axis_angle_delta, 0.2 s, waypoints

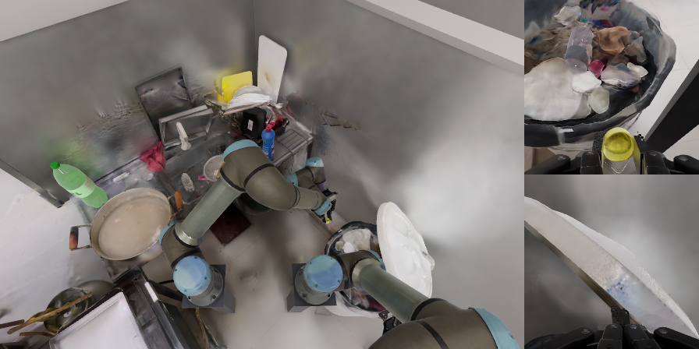R -78 -534 53, 87 -50 -5, -50 -87 0, 1. L 312 -339 -66, -58 -26 -77, -48 88 6, 29. Camera -173 -19 1099, 54 0 -84, -1 -100 -1

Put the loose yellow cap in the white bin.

right position: 0.0 0.0 0.0; rotation: -0.19 0.37 -0.91 0.1; gripper: 0.0
left position: -1.7 -7.7 -2.2; rotation: -0.71 0.66 0.26 2.4; gripper: 0.0
